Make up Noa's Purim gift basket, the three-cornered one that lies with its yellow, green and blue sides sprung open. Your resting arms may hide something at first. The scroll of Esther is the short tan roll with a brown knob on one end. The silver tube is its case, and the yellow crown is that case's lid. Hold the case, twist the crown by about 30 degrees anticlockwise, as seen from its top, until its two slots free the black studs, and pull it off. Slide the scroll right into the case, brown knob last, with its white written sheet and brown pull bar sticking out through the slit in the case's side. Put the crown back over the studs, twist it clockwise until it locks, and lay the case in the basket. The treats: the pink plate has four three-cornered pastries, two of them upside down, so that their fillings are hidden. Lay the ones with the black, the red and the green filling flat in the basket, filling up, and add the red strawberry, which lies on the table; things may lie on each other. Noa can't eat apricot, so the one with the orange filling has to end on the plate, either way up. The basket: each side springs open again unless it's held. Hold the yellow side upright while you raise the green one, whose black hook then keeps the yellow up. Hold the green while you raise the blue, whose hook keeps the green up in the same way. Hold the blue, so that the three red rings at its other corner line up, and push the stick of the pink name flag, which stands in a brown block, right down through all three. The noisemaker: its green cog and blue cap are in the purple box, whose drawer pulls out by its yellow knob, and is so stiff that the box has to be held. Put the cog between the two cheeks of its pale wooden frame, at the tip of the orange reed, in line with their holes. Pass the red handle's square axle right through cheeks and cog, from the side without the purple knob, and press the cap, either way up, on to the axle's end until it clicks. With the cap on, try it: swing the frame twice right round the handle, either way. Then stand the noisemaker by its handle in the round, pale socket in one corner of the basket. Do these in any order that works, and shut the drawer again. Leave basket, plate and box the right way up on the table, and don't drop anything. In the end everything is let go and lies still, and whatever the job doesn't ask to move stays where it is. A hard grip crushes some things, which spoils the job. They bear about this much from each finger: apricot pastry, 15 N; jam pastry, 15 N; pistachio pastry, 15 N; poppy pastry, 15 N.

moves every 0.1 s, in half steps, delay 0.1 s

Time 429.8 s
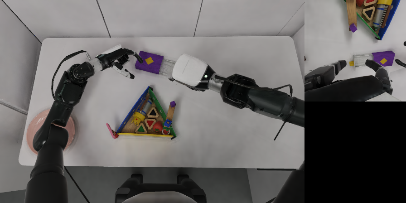C572 R522673323494597522407487535040e608631270 L480691344573556462543505590062e418663271

R553580558504520503490 L532506531516494532510
R552586556502520502487 L532506533516494532513
R551588550502520502490 L534506532516494532511
R547580547502518500490 L532506531514494532512
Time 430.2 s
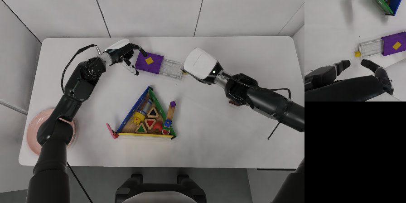C572 R532685336496596529413482546020e608639267 L484694351560576473536505593076e423660275

R544576544500518500494 L530508531514494532509
R535570536500514500500 L528506530513494527511
R529564529500512500500 L527506528511494525509
R519560518500508500494 L522514521508496520506e547502510
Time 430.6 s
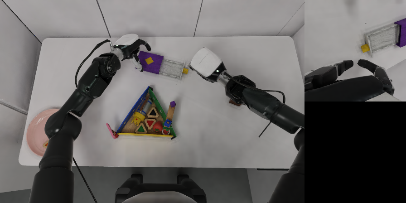C572 R540697344498595531419481555008e604646266 L488695358544588483531503595088e430658279

R514554513500504500493 L522520513507498516500e544508503
R507544506500502502500 L520530504502498509500
R507536506e485528493 L512538501501500506500
R504522503 L505534503501500506500
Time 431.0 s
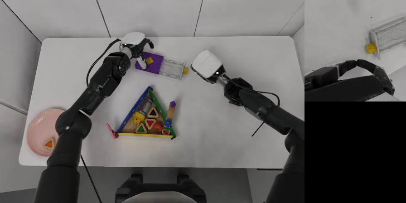C572 R543706347499595531421480557000e601651266 L491699361535593488530501596089e437658281

R500510500 L504528503503500507500
L504516501e516514493
L505508497e511512494
L507508495
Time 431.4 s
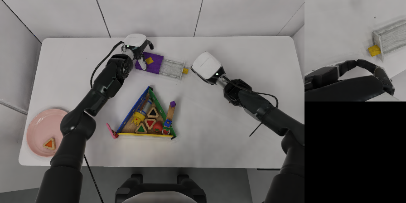C572 R543708347499595530421481558000e600653266 L491702362531595490529500596089e440659280

L503508496
L503504496
L503502496
L500504498
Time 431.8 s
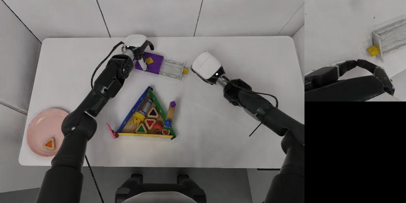C572 R543708347499595531421480558000e600653266 L492703362532594490529501596089e440660280

hold
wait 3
L500512500
L500522500498498498500
L500524498
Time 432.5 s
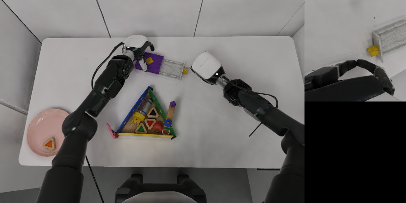C572 R543708347499595531421480558000e600653266 L492704361532594489529501596089e441660280

L498520498
L500514500
L502514500
L502516500
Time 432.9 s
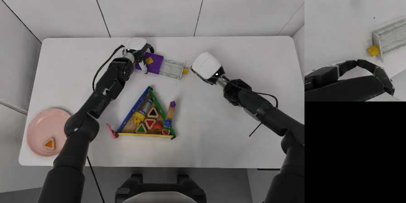C572 R543708347499595531421480558000e600653266 L492708361532594489529501596089e442661279

L502516500502502500500e516512493
L502512500e514512493
L505508497498500498460
L503504496498500500460
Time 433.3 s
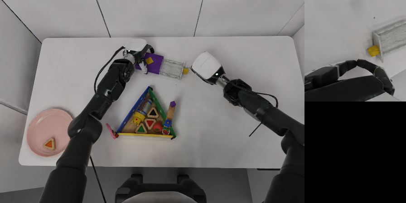C572 R543708347499595531421480558000e600653266 L492710362532594490529500596082e444663278

L500502498500500500460
L500502500500500500460
L500502500500500500460
hold
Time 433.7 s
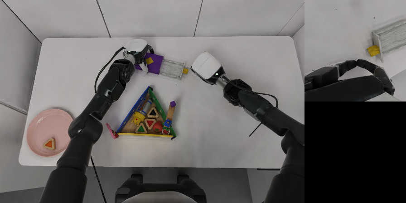C572 R543708347499595531421480558000e600654266 L492710361532594490529500596075e444663278

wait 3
R500526500
R500550498
R481542504500504498500 L500502498
R461520512 L500502498498500502490
R441502516 L501502496
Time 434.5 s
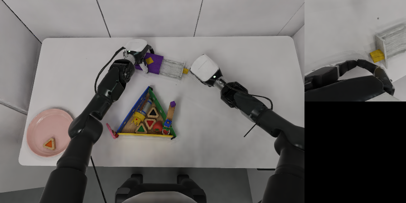C572 R542714348499595532421480559000e596657266 L492710361532594490529500596075e444663278

R439494520 L502500498
R439494520 L504498499
R439496520 L505498497
R437496519 L507498497e509508496
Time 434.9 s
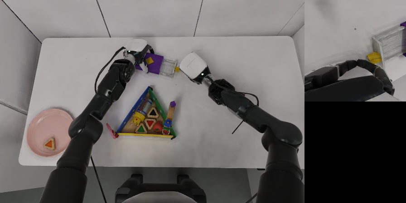C572 R531714351499595531422480559000e588659270 L492710362532594490529500596075e445663278

R439496518 L507500497e511508494
R459496512 L507500495
R465498509 L505502495
R470500508 L505500497
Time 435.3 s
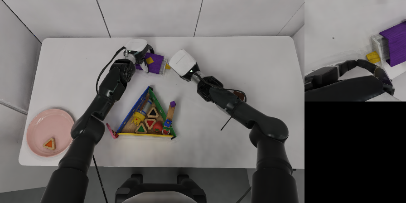C572 R521714354498595532422479558000e581660274 L492710362532594490528501596075e446664278

R470502508 L505500497
R474502507 L505500497
R483502505 L505502497
R488502499 L507502495
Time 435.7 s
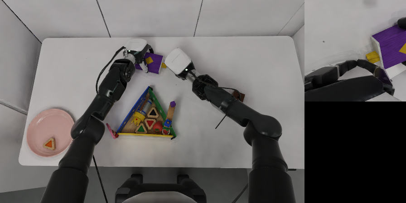C572 R517714356499595532422479559000e577660275 L491710362531594490527501596075e446664278

R495502495 L509502494
R502500492 L509500494
R508502491 L509500494
R510500490500498500500 L507502495
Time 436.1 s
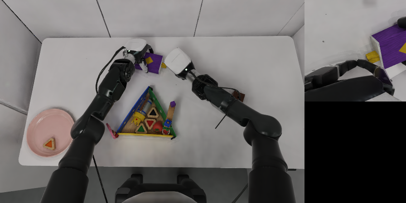C572 R518714355499595532422479559000e578660275 L492710362532594490528501596075e446664278

R512500490 Le511510494
R510502492 Le511510494
R505502497 L496500501499496496526
L491500504500498500526
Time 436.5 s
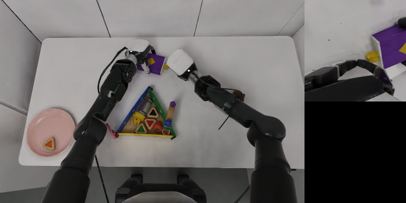C572 R520714354499595532422479559000e580660274 L494710361532594489529501596076e447665277

L491500504500498500517
L488496510504498503505
L488496508
L492496507
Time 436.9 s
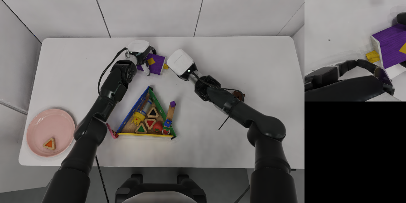C572 R520714354499595532422479559000e580660274 L494711360532594489530502596089e447665277

L493498505
L495498503
hold
hold
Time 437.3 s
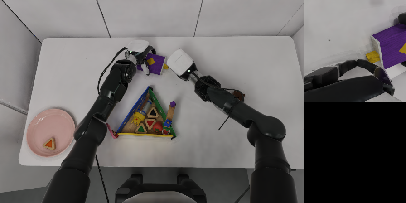C572 R520714354499595532422479558000e581660274 L493711361532594489529501596089e447665277

hold
R521464496500500502514 L500452510504502499500
R542428495500502502509 L500404520509502496500
R543424501500502500521 L475412532505498497500
R530430511504500501519 L452440535498496502500
R514448511502498500530 L451464530497500504500
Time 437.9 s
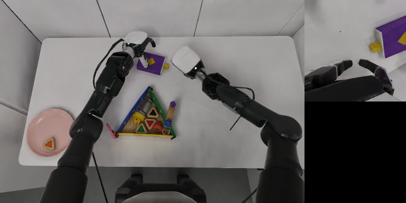C572 R525704353499595531421480558015e588655273 L492698364533594490530499595089e445662279

R506458509500498502524 L463470529500504500500
R506462509500500502533 L482480519
R510462512500500500525 L492486511
R506474509500500500513 L499494504
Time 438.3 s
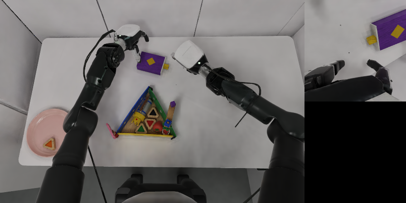C572 R526698353498595531420480557053e591651274 L486695367532594488532501595089e442656282

R503484507500500500505
R502494502
R502496502e501508496
R502496502e501508496
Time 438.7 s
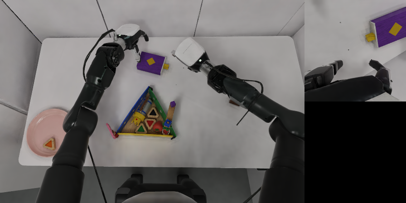C572 R527695354498595531420480556059e591650275 L486695368532594489532501595089e442656282

R504496503
hold
hold
hold
hold
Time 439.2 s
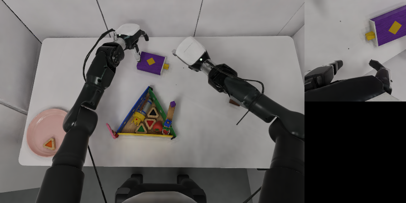C572 R527695355498595531420480557059e592650274 L486694368532594489532500595089e442656283

hold
hold
hold
hold
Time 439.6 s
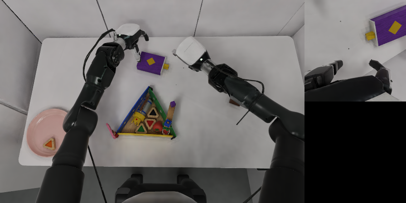C572 R527695354498595531420480557059e592650274 L486694368533594489532500595089e442656283

hold
hold
hold
hold
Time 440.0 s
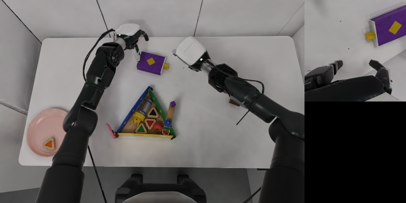C572 R527695354498595531420480557059e592650274 L486694368533594489532500595089e442656283

done
